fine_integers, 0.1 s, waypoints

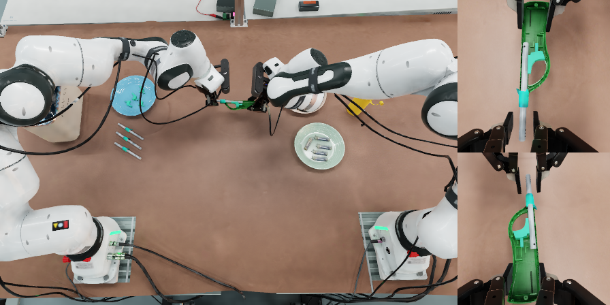R 496 -34 80, 5 53 -85, 100 -10 0, 38. L 510 108 90, 0 -20 -98, -100 -1 1, 30. Camera -40 44 1050, 33 1 -95, -2 -100 -2
49594,-3401,7980,-20064,-18166,-5766,3757,51049,10830,8975,21221,-21057,2068,2997

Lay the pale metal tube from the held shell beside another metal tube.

49606,-3392,7968,-20013,-18200,-5708,47,51021,10860,8975,21223,-21047,2071,910
